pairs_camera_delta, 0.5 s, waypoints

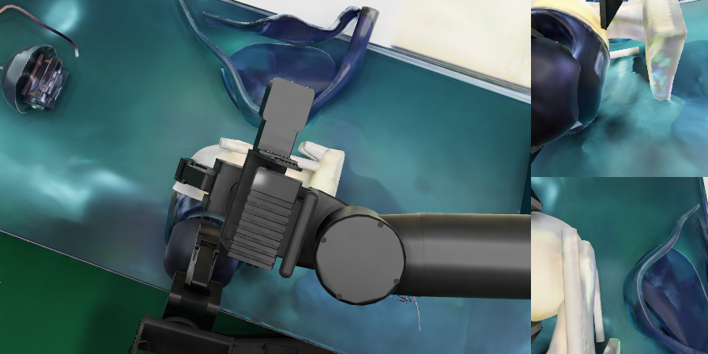R -44 6 832, -21 -13 97, 92 30 24, 95. L -79 96 835, 6 -54 84, -30 79 53, 86. Camera 920, 0 -19 -98

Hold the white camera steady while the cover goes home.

R: position x=+1 y=+2 z=+2 rotation rx=-0.3 ry=+0.3 rz=-0.1 grip=-41 | L: position x=+1 y=-12 z=+16 rotation rx=+0.3 ry=+0.0 rz=-0.1 grip=-42
